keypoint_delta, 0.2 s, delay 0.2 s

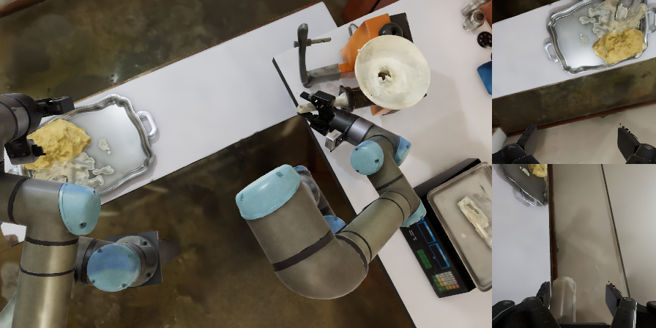R 234 1049 364, -73 40 56, -12 -88 47, 65. L -385 797 263, -7 89 45, -99 0 -15, 87. Camera 1407, 6 98 17, 100 -6 0

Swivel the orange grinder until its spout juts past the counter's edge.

R476497519509495519519502515 L500500500
